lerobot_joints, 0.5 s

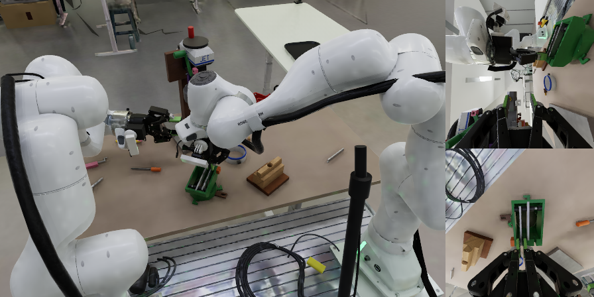R joints 82 11 -29 -117 0 127 -88, 340 58 89, 8 -5 -100, 58 82 1, 10. L joints 2 23 -4 -116 -74 77 -130, 466 131 176, -36 -93 1, -1 0 -100, 53. Camera -397 231 834, 72 -21 -66, -28 -96 0
{"right_j1.pos": 82.4, "right_j2.pos": 11.1, "right_j3.pos": -28.6, "right_j4.pos": -116.8, "right_j5.pos": 0.2, "right_j6.pos": 126.7, "right_j7.pos": -88.5, "right_grip.pos": 11, "left_j1.pos": 1.9, "left_j2.pos": 22.6, "left_j3.pos": -3.7, "left_j4.pos": -116.2, "left_j5.pos": -74.3, "left_j6.pos": 76.6, "left_j7.pos": -129.8, "left_grip.pos": 61}

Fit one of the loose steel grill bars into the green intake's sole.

{"right_j1.pos": 82.7, "right_j2.pos": 8.1, "right_j3.pos": -28.7, "right_j4.pos": -116.2, "right_j5.pos": -1.7, "right_j6.pos": 123.5, "right_j7.pos": -87.4, "right_grip.pos": 12, "left_j1.pos": 2.2, "left_j2.pos": 23.1, "left_j3.pos": -3.6, "left_j4.pos": -114.9, "left_j5.pos": -72.0, "left_j6.pos": 74.7, "left_j7.pos": -128.0, "left_grip.pos": 60}
